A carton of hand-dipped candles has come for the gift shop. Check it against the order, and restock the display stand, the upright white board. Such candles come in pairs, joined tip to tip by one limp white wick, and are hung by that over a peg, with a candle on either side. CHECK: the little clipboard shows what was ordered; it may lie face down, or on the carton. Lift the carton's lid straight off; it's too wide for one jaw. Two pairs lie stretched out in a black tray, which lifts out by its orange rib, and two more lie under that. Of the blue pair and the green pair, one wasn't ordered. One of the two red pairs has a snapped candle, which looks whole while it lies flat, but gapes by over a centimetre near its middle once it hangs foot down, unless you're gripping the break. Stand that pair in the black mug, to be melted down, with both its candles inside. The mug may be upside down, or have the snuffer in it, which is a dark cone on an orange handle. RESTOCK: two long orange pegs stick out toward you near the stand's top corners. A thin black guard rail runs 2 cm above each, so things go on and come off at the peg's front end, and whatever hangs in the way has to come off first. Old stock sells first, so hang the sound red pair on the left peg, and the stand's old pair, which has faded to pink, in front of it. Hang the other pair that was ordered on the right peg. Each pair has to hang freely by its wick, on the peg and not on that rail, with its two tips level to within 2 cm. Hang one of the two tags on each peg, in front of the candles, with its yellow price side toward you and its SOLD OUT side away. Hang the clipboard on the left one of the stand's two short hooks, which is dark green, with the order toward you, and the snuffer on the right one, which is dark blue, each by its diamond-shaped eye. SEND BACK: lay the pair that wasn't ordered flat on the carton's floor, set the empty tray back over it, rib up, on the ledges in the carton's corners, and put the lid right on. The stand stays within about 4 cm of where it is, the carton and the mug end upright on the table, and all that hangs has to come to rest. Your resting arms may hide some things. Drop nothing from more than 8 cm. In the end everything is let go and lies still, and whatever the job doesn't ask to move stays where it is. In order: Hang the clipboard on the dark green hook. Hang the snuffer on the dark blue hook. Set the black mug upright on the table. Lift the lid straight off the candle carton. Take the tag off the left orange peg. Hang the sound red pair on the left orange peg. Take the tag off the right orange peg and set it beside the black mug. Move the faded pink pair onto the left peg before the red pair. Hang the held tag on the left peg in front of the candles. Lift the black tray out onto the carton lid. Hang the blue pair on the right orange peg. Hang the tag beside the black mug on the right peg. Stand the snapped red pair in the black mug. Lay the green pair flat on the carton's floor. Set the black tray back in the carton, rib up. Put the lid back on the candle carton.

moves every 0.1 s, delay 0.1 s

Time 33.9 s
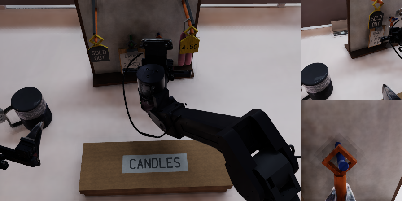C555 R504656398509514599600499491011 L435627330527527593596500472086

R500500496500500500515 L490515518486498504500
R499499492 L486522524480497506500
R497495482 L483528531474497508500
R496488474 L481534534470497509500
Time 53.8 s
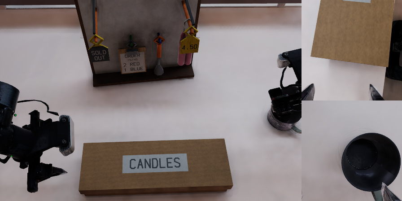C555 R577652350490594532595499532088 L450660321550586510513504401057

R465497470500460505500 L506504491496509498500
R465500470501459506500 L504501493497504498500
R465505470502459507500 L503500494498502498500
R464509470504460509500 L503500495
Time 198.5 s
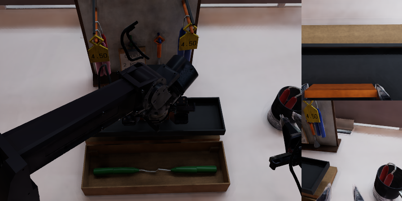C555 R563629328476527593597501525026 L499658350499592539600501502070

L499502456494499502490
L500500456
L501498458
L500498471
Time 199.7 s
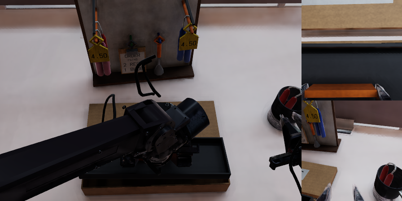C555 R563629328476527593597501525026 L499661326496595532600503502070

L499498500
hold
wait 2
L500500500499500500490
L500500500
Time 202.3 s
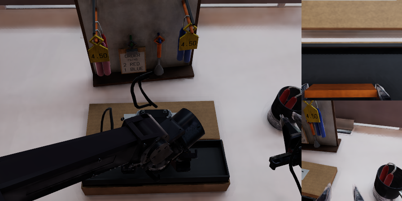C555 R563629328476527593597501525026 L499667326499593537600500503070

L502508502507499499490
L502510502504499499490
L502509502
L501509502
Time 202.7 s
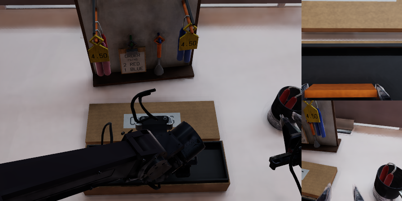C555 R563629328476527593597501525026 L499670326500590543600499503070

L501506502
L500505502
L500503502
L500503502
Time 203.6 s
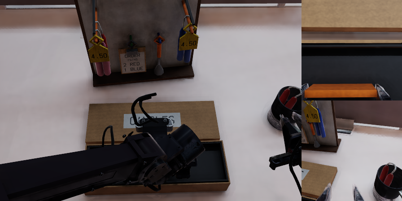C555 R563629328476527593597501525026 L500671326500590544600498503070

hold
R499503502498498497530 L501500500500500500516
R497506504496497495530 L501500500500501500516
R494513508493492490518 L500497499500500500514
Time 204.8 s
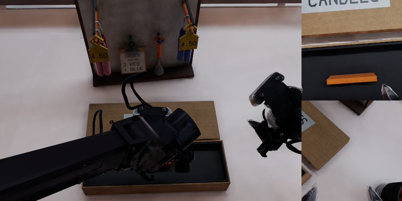C555 R556646342463568563573479566056 L497662326500591541600501496085

R483532513486467490500 L466493516484536506500
R483531512486466494500 L465493517485540503500
R482531511486466497500 L465494516486541500500
R483528508487469500500 L466500515489542496500
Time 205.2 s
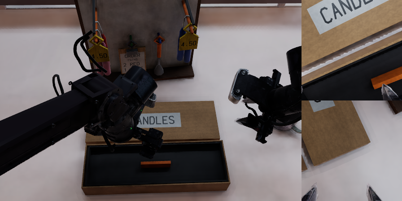C555 R550659352454584529534487593056 L482659336507597522589504455085

R484524505489472501500 L466503515491542492500
R488516501491479503500 L467507516495542489500
R491510497493485503500 L468510517499542486500
R494504494495492503500 L470512518504540483500
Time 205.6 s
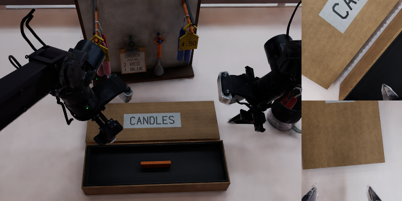C555 R546668358450586505505498600056 L467661344521598506558493419085

R495500493497496503500 L471512519508539481500
R495498494498498503500 L476510518511534481500
R496498495498499502500 L481507516512530482500
R496499495498499502500 L490503510510522485500
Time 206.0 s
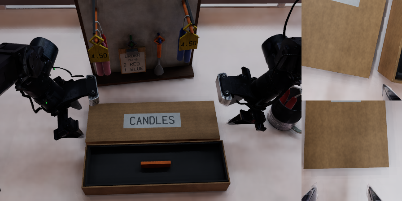C555 R546669357449586501500499600056 L453667351540592501519493402085

R496499494498499502500 L496500505507515488500
R497499496 L503497501504509492500
R498500497 L506495499501505494500
L506495498500502495500
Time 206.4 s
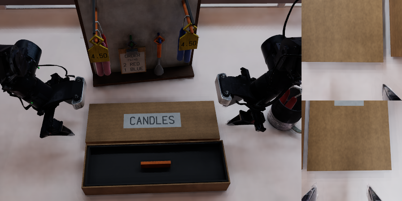C555 R545669356448585500499500600056 L449669354548588502503500400085

L506495496499501495500
L507496496499501496500
L507496496499501496500
L504496497499501497500
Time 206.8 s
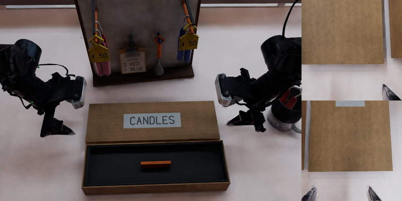C555 R545669356448585499499501600056 L449669354550587502502501400085

L503497497
L502498499
hold
hold
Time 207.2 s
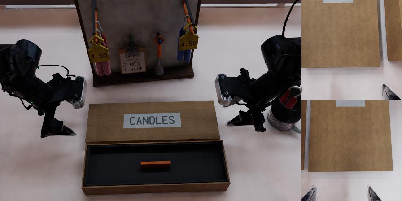C555 R545669356448585499499501600056 L450668353552586500501500400085

R499504500 L501503500500500500471
R498509500 L502508500500500500471
R496516501 L505516500500500500483
R495522502 L507522500
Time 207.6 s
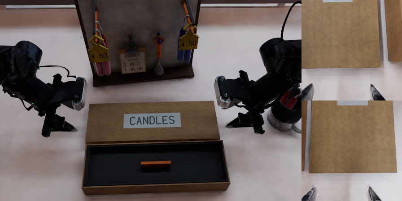C555 R544671355447585498499501600056 L451670353552585500501500400058

R494522503 L508522500
R493518503 L508519501500498500500
R494510503 L507512501
R495506503 L505508501
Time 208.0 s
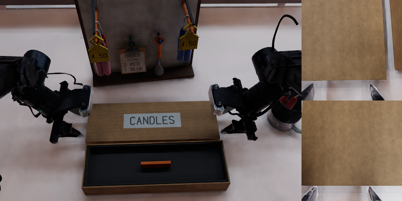C555 R542678355447585498498501600056 L453676352552585501501500400057

R498503503 L503505501
R498503502 L503504500
R498502501 L503503500
R498502501 L503503500
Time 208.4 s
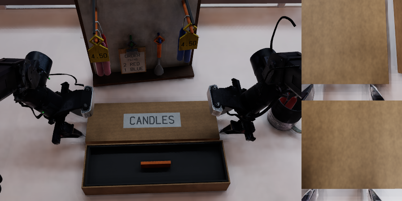C555 R541679356448585499498500600056 L454677353552586502502501400057

R498502501 L503503500
R498502501 L503503500
R498501501 L503503500
R498501501 L503501500
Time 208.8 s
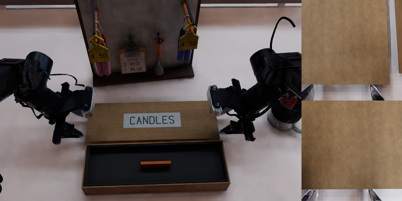C555 R541679356448585499499500600056 L454677353551586502502500400057

R498500501 L502500499
R498500501 L502500499
R498499500 L502500499
R498499500 L502499500
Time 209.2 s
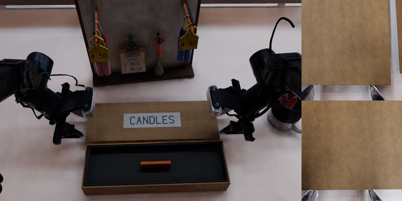C555 R541679356448586499499500600056 L454678353551586502503500400057

R498499500 L502499500
R498499500 L502499499
R498499500 L502499499
R498499500
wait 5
R498499500
R498499500
R498495500 L501495500
R497490500 L501491500
R497477499 L502477500
R497465498 L502466499
R497454497 L502455497
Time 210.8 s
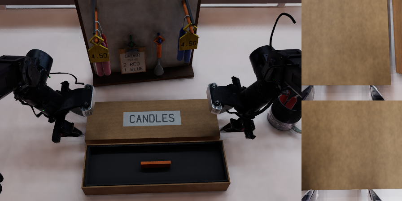C555 R541677356449586499499500600056 L454676353551586501503499400057

R497450495501500501500 L503451496502501499500
R497457486505499500500 L503462487506501497500
R497465479509499499500 L503474480510501496500
R497478471510499499500 L505487473511501496500
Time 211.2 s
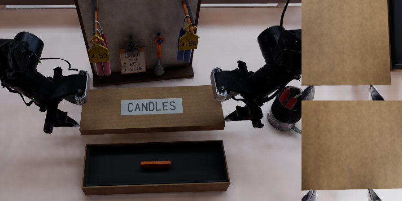C555 R541661355449586502499497600056 L454661351551586504503502400057

R498488468510500499500 L506493470511501495500
R499494478507500499500 L507495479508501495500
R498497479504500500500 L507495479505501496500
R498500472 L507496472503501496500
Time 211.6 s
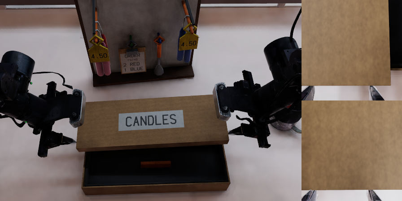C555 R541655342452587511497486599056 L454659339552584512503513401057

R497499469 L507496469502501496500
R497498475 L507496475503501496500
R496498479502500503500 L507496480503501497500
R496498482501500503500 L506496483502501497500
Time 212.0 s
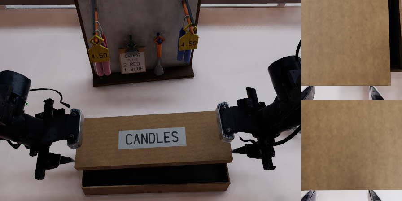C555 R541657331454588511497486599056 L454660327553584513503513401057

R495497486501500503500 L505496487502501497500
R495497489501500504500 L505496490502501497500
R495497492501500504500 L505496493502501497500
R494496494501500504500 L505496495502501497500
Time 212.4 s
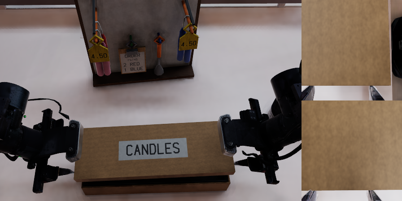C555 R542657325454588511497486599056 L454660322553584513503514401057

R494496494501500504500 L504496495502501497500
R495496493501500504500 L505495494502501497500
R495497493501499504500 L505495494501501497500
R495497495501499503500 L505496495501501497500
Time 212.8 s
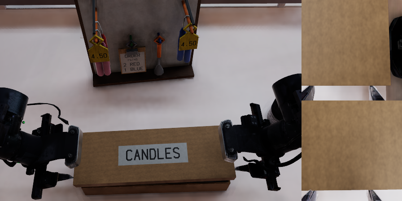C555 R542657322454588512498485599056 L454660319552584514503514401057

R494496497501499503500 L504496497501501497500
R494496499501500504500 L504496499501501496500
R495496500500500504500 L505495501501501496500
R495496501500500504500 L505495501502501496500
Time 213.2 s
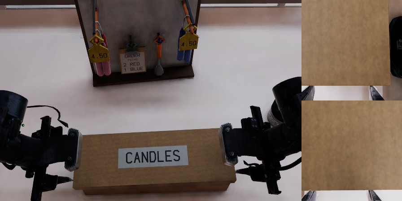C555 R542657321454588512497485599056 L454661318552584513503514401057

R495496501500500504500 L505495501502501496500
R495496501500500504500 L505495501502501496500
R495496501500499504500 L505494502501501496500
R495496501500499504500 L505494502501501496500
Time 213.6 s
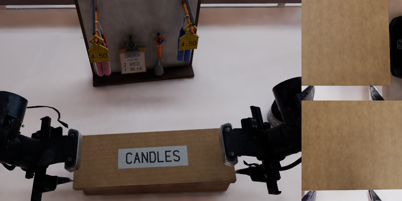C555 R542657321454588512498485599056 L454661317552584514503514401057

R495496501500499504500 L505494501501501496500
R495496501500500504500 L505495501501501496500
R495496500500500504500 L505495501501501496500
R495496501501500504500 L505495502502501496500
R495497501501500504500 L505495502502501497500
R495498501502500504500 L505495502503501497500
R495500501502500505500 L505498503503501497500
R496502502502500505500 L505500503503501497500
R495505502502499505500 L505504504503501497500
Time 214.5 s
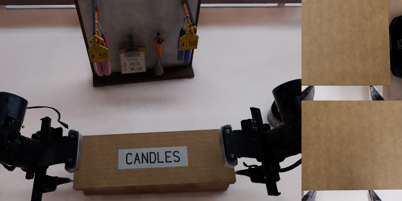C555 R542658321454588513498484599056 L454661317552584514503515401057

R495506502501499505500 L505507503502501497500
R495506502501499504500 L505506503502501497500
R496504502501499505500 L506504503502501497500
R497501502501499505500 L507500503502501497500
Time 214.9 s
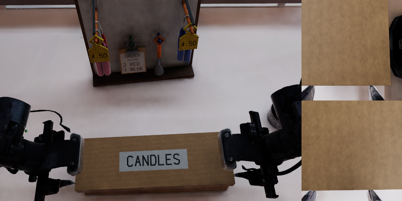C555 R542662321454588514498484599056 L455664317552584515503515401057

R498498501501499505500 L508498503502501497500
R497497501501499505500 L508497503502501498500
R497498501500499506500 L507497502
R496501502500499507500 L506496502501501499500
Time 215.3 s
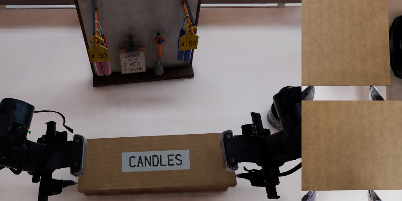C555 R543663321455588514498483599056 L456665318552584515503516401057

R495504502501499508500 L505496502501501500500
R494505503501499508500 L504496503
R493503504501498508500 L504496503502500500500
R493499505501498507500 L504495505
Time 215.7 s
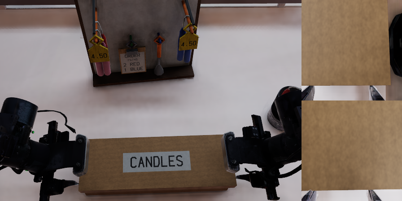C555 R544666322452587514498484599056 L456666318550585515503516401057

R492496505501499506500 L503495506
R492495505500499506500 L503495507501501498500
R492495505499499506500 L503496507
R492497504495499506500 L503498506496501497500
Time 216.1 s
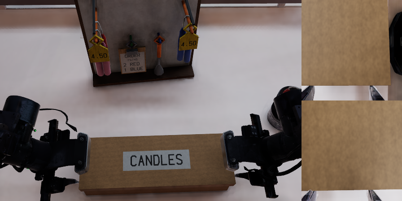C555 R544667323452587513498484599056 L456666319548586515503515401057

R493498503492499506500 L504499506493501496500
R493499502491499506500 L504501504492501496500
R493500501490500506500 L505500503492501495500
R493501500493500505500 L505501503495501495500
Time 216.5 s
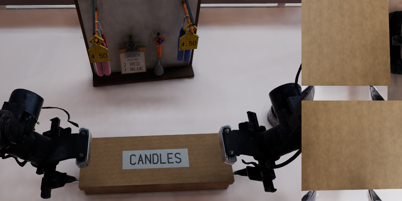C555 R543668324451587506498492600056 L456667320547588507504506400057

R494502499496500505500 L506501502498501495500
R494502499498500505500 L506501502500501495500
R493502499499500506500 L506501503501501495500
R493502499500500506500 L506502502502501495500
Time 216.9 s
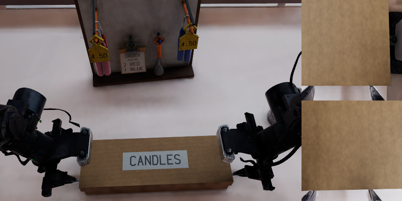C555 R543671324451587501498498600056 L456670320547588502504500400057

R493500499500500506500 L506499502502501495500
R493497500499500506500 L506497502501501495500
R493497499499500505500 L506496503501501495500
R493497499499500505500 L506496502501501495500
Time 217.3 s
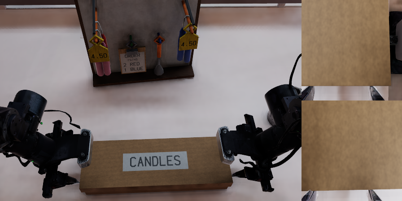C555 R543672324451587501498498600056 L456671320548588502504501400057

R493496499499500505500 L506496502501501495500
R493496499499500505500 L506495502501501495500
R493497499499500505500 L506495502501501495500
R493497499499500505500 L506495502501501495500
R493496499499500505500 L506496502501501495500
R493496499499500505500 L506496502501501495500
R493497499499500505500 L506495502501501495500
R493496499499500505500 L506495502501501495500
R498496499499500505500 L502495502501501495500
R502496500499500505500 L498495502501501495500
R506496500499500505500 L494495502501501496500
R510496500500500503500 L490496501
R513495500 L486495501
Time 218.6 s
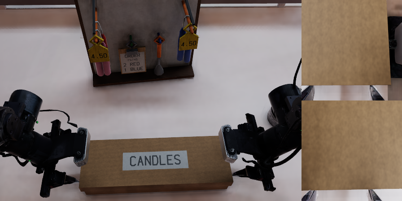C555 R543671324447585500498498600056 L455670320552585502503500400057

R516493499 L483493502501500503500
R516484499500501497500 L483483503502499504500
R515475498499501497500 L485474502502499504500
R513471498501504496500 L486471502503496504500
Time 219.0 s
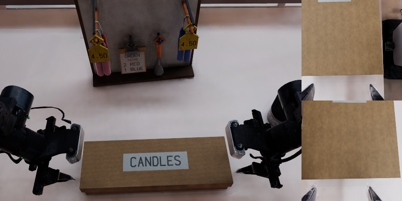C555 R545666325444583501498498600056 L454664320555584501502500400057

R513474497501507496500 L485473502503492505500
R515479499504515496500 L482478504506483504500
R518484501506522496500 L479482507509476503500
R521484504509529497500 L476481511512468501500
